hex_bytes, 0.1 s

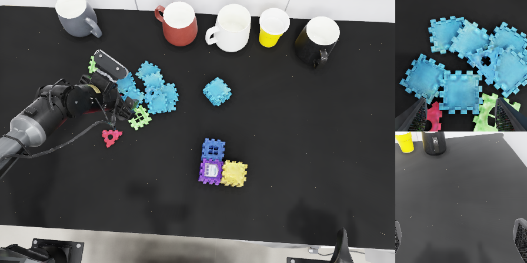R 301 597 -24, 19 44 88, 97 2 -22, 100. L -177 738 309, 31 86 41, 78 2 -62, 61. Camera 798, 0 96 28, 100 0 0

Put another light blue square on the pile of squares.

8008008008008008000007FF80385A80B8108085ED
